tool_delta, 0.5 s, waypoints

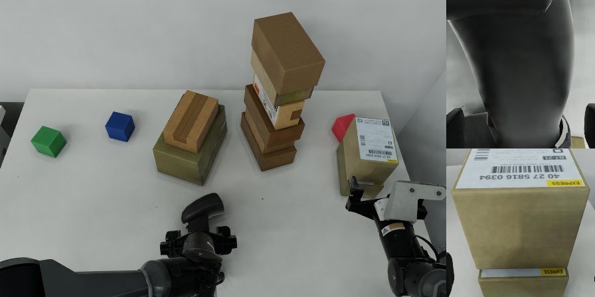R 336 669 355, 9 39 92, 99 2 -10, 93. L -33 740 274, -5 80 59, -99 1 -10, 79. Camera 779, 2 83 55, 100 -3 0

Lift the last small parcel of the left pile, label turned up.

R545497479501500499501 L507490433504509483502
